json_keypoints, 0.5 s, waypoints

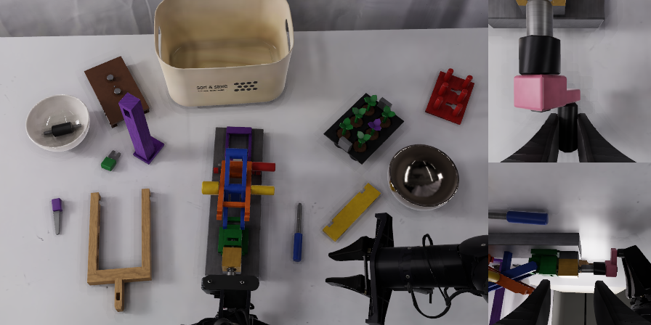R 249 -156 102, 19 76 -62, -98 21 -4, 32. L 183 -2 31, 36 -7 -93, -9 -99 5, 13. Camera -3 -4 968, 45 -1 -89, -3 -100 0
{"right": {"points": [226.4, -247.3, 176.7, 274.5, -161.7, 102.9, 223.2, -150.7, 100.9]}, "left": {"points": [140.4, 7.3, 142.6, 181.9, -18.1, 31.7, 184.9, 14.8, 30.2]}}

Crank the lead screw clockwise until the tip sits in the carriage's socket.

{"right": {"points": [227.3, -247.1, 177.5, 274.8, -161.4, 103.3, 223.0, -151.0, 101.0]}, "left": {"points": [146.0, 30.7, 143.6, 187.6, 18.3, 31.3, 188.9, 38.3, 31.4]}}
